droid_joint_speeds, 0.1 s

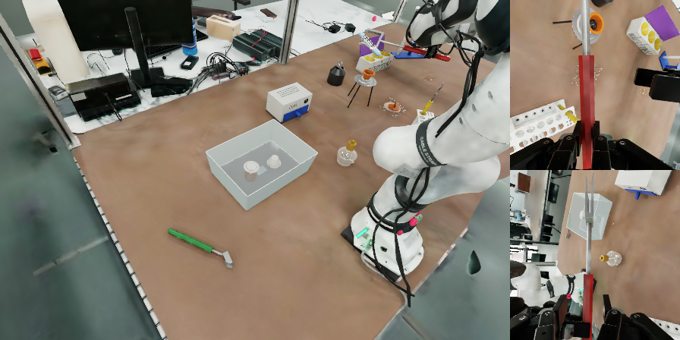R joints -9 -6 51 -121 70 126 -18, 346 8 408, -15 80 -58, 27 -53 -81, 46. L joints -58 -21 -3 -143 -22 155 -65, 270 39 372, 18 -56 -81, 32 -74 59, 16. Camera -57 1133 788, 48 -45 -76, -62 -78 7

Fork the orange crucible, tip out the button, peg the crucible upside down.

[0.02, 0.07, 0.04, 0.01, -0.01, 0.08, 0.03, 0.48, 0.00, -0.01, 0.00, -0.01, 0.00, 0.01, -0.01, 1.00]
